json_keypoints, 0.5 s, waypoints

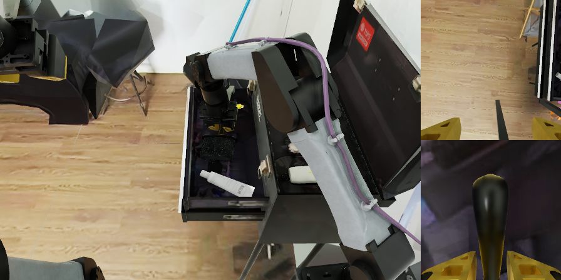R 447 -41 -43, 11 -19 -98, -30 -94 15, 20. L 276 271 305, 44 -1 -90, -1 -100 0, 52. Camera -79 45 563, 62 -6 -78, -10 -100 0
{"right": {"points": [433.5, -18.9, 74.2, 452.9, -22.4, -45.8, 441.1, -60.2, -40.0]}, "left": {"points": [222.6, 272.2, 412.9, 275.3, 235.5, 305.4, 276.3, 307.2, 305.3]}}

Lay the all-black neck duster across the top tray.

{"right": {"points": [429.1, -20.5, 157.0, 449.1, -27.7, 38.0, 440.1, -56.1, 41.9]}, "left": {"points": [222.7, 271.9, 413.0, 275.5, 235.0, 305.5, 276.4, 307.4, 305.5]}}
